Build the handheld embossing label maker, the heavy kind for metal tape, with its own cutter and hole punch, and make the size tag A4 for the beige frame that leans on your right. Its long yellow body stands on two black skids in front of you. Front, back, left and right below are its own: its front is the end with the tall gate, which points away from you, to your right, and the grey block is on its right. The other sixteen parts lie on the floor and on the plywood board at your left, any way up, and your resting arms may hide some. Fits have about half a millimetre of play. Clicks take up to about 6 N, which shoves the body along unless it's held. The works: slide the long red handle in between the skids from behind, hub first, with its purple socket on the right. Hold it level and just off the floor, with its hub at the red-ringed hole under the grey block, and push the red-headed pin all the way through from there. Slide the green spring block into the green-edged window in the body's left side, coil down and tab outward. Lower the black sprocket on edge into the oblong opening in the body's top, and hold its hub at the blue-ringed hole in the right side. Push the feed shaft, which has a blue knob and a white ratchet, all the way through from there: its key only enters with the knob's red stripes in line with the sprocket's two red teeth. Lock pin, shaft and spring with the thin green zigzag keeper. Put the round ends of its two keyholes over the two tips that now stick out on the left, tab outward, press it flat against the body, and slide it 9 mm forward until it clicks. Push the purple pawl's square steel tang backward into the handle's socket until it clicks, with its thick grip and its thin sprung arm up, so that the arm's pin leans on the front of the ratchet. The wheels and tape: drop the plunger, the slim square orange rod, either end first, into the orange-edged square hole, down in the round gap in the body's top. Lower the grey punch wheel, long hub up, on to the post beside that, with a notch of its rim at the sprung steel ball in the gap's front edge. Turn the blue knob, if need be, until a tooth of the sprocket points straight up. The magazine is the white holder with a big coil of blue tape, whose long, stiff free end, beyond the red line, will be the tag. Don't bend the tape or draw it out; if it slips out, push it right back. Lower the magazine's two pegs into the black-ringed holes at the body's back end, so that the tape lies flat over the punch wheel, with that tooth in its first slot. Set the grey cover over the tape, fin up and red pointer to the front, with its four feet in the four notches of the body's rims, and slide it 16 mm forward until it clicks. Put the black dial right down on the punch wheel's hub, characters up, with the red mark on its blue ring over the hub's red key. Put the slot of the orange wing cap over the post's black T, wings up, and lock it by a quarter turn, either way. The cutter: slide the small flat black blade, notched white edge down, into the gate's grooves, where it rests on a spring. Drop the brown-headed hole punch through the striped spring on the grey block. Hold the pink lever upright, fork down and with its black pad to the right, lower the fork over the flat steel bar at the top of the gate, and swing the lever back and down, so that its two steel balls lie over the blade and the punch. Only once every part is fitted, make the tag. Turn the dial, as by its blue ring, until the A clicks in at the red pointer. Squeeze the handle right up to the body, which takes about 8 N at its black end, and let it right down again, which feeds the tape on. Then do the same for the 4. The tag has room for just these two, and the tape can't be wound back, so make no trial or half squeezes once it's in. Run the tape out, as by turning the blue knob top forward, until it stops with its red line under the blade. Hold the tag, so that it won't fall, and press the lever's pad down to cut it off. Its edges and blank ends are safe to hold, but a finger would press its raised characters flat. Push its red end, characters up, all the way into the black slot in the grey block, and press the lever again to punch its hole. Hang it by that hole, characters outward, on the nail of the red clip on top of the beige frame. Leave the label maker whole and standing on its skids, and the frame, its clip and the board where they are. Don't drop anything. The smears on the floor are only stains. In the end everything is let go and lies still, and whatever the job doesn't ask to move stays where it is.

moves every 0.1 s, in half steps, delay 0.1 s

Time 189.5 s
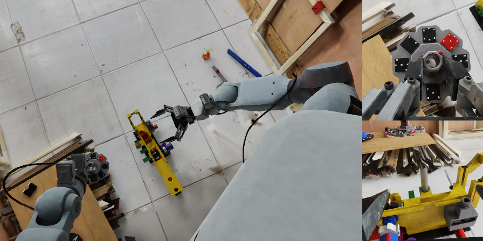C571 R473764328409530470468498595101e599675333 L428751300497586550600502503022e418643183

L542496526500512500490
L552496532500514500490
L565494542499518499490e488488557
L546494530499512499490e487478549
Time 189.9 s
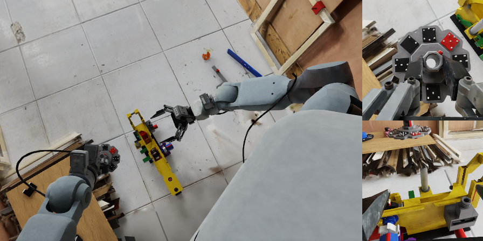C571 R473764328409530470468498595101e599675333 L439750307502587550600502493022e416642191

L539496528500512500490
L546500530499514501490
L564498540500518500490
L543498530500512500490e496482551
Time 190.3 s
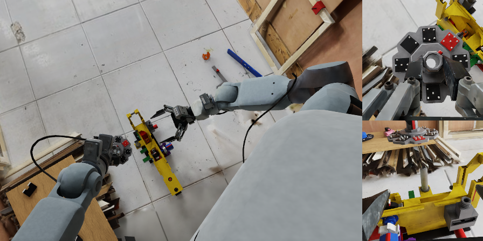C571 R473764328409530470468498595101e599675333 L449749314507586550599502483022e415640201

L538504524499510499490e496478554
L535506527499512501490
L540504527500512500490
L533504520500510500490
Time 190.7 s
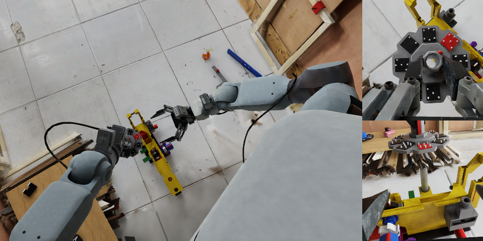C571 R473764328409530470468498595101e599675333 L457749320511586549597502475022e415638211

L523506516499508499490e501482540
L516504509e498476537
L502510504
L497518497
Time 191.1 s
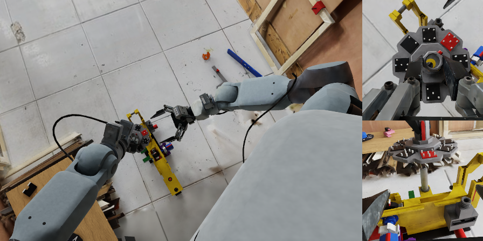C571 R473764328409530470468498595101e599675333 L460750323514586549596501471022e416636217

L500520497
L504520496e503496517
L506520497e503494520
L500518497
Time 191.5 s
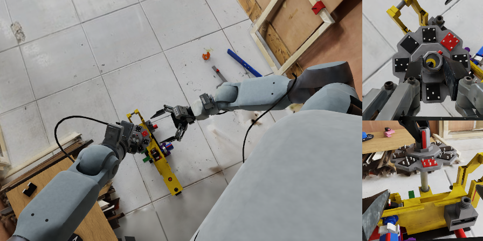C571 R473764328409530470468498595101e599675333 L461753322514586549596501471022e416636219

L496514499
L499508499
L503506497
L503504497
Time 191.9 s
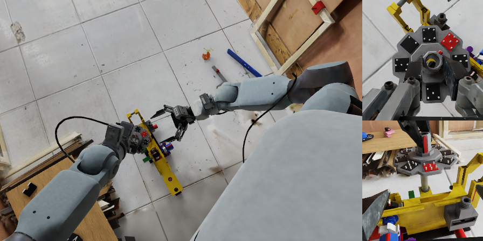C571 R473764328409530470468498595101e599675333 L460755323513586549596501472022e416636220

L503504497
L503504497
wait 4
L500502497
L501506499
L501510499500502503490
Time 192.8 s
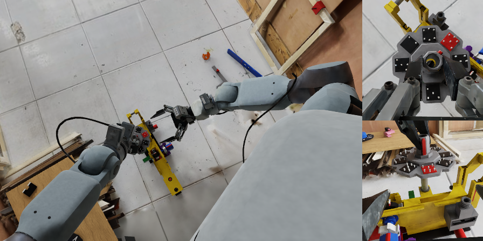C571 R473764328409530470468498595101e599675333 L461755322514586548596501472022e417637220

L500514500
L500510500
L499506499
L500504500e500492508
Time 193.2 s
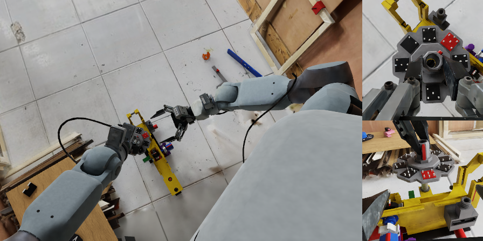C571 R473764328409530470468498595101e599675333 L461757322513587548596502471022e417637221

L500506500e500492511
L497504500
L499502501
L500504500
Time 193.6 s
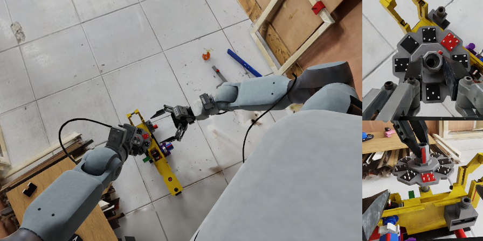C571 R473764328409530470468498595101e599675333 L461759322513587548596502471022e417637222

hold
hold
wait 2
L500510500
L500522500
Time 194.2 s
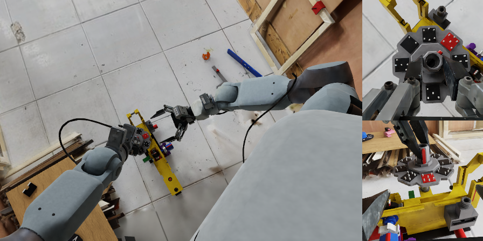C571 R473764328409530470468498595101e599675333 L461759322513587548596502471022e418638223

L500528500
L499530499
L499526499
L500522500499498499490
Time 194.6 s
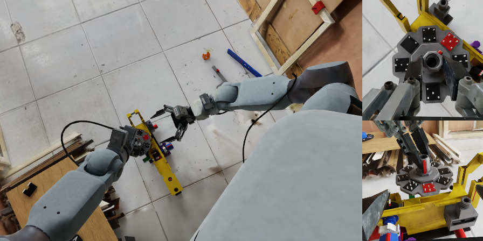C571 R473764328409530470468498595101e599675333 L461765322513587548596502471022e419641224

L500518500
L500510500
L500510500
L501512499
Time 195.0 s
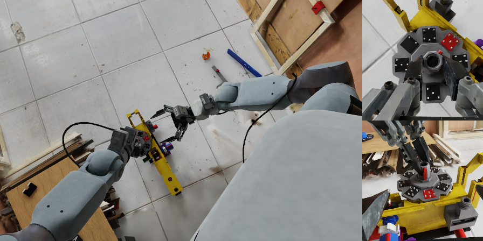C571 R473764328409530470468498595101e599675333 L461768322513587548596501472022e420643225

L500514497e504516493
L500510497e503516491
L501508499
L501506499
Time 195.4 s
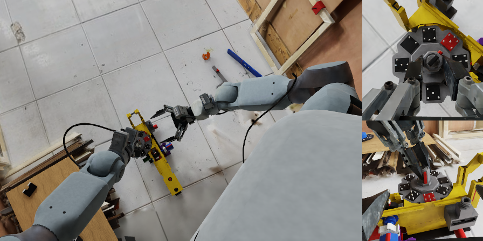C571 R473764328409530470468498595101e599675333 L461770322513587548596502472022e420645224

L500504497
hold
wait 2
R546506524504494490483 L500498500
R593510547509490478483 L497496503
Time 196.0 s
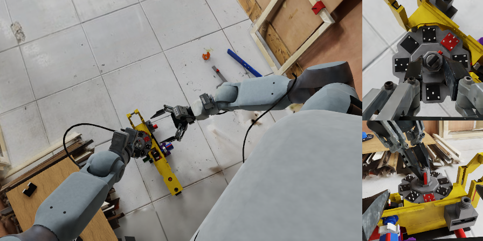C571 R476764329411532468466498594097e601672335 L461770322513587548596502472022e420645224

R621514567513490471483
R614510557510488471492
R609508553511488474500e536440523 L499498501501500501514
R612510559512488473500e533444517 L499498501501500501512
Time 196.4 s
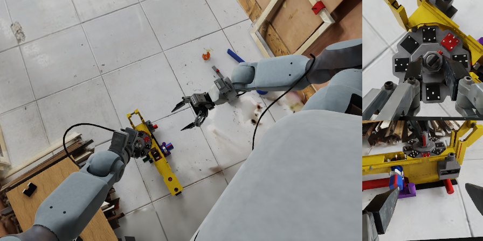C571 R500766342422552465458498591081e608659342 L461770322513587548596501472023e420645224

R615514559512488473500 L499498501500500500510
R612512562513488474500
R615518561515488473500 L497480492
R618520561515490473500 L492462482
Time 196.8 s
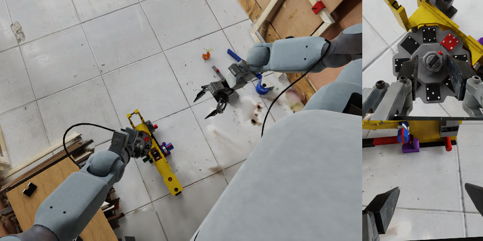C571 R523769354437569465450498586081e612648346 L461769321513587548596501471033e420644222

R619520560515490473500 L501438487503496494508e480474460
R621522558515488473500 L516426498504492487508e482476458
R619522560516488474500 L534428513504488479525
R618522561518490475500 L540436521505486474521
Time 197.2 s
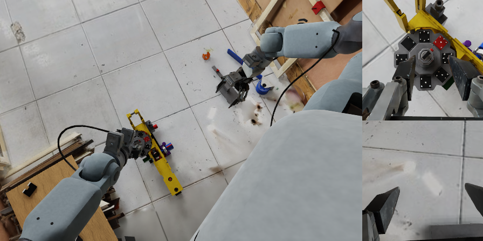C571 R547773366454583468442499581080e614640348 L463757320518585550597493477045e417641216

R617522563518490475500 L555420532506478462514
R619524560518490475500e507490498 L566402538507470452500
R618524561518490475500e507494496 L571390544508470447500
R615522564519490477500 L566390543510472446500
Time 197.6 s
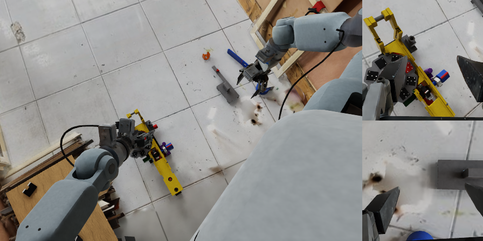C571 R570778377472593476435500576080e615637349 L475738328533575558593463495059e416642210

R614522566521490478500 L557388545511470444500
R618522561519490477500 L552388544510470443500
R573514533511494486500 L533432526506484467500
R524504512 L510476510504496490500e507516490
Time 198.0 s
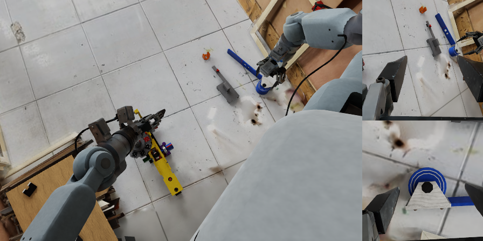C571 R590781389486598486430500571080e615636349 L484718336545557569574433507059e417646205

Le504510493
hold
hold
hold
